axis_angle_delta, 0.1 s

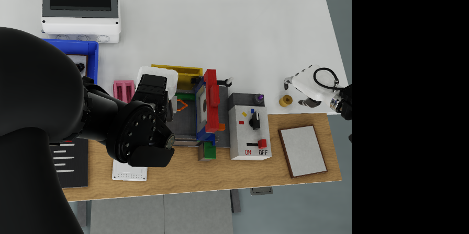R 444 -273 49, -23 26 -94, 75 66 0, 47, tips -114 108 152, -126 175 164, -106 114 121, -122 112 104, -143 110 95. L 379 95 147, -15 -53 -84, 99 -10 -11, 35, tips 48 108 187, 51 179 197, 52 125 145, 71 129 131, 93 133 126. Camera 153 203 774, 29 -17 -94, -4 -98 17

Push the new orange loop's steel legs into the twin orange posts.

right position: 0.0 0.0 0.0; gripper: 5.3; thumb: 0.0 0.1 0.0; index: 0.0 0.0 0.0; ring: 0.0 0.0 0.0
left position: 0.0 0.0 0.0; gripper: 0.0; thumb: 0.0 0.0 0.0
